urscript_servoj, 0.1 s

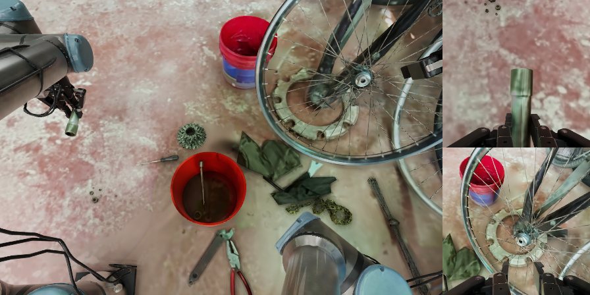R joints 45 -126 110 -95 -71 118, 379 -375 428, 47 0 -88, 31 -93 17, 34. L joints 89 -70 100 -108 -90 -1, 529 431 93, -21 0 -98, 0 100 0, 26. Camera 78 5 765, 42 -4 -91, -5 -100 2
servoj([0.7859, -2.1937, 1.9224, -1.6666, -1.2327, 2.0569]) # right
rq_move(157) # right
servoj([1.5484, -1.2171, 1.7473, -1.8881, -1.5752, -0.0199]) # left
rq_move(178) # left

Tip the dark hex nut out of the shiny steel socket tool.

rq_move(155) # right
servoj([1.5620, -1.2258, 1.7833, -1.9373, -1.5743, -0.0876]) # left
rq_move(255) # left
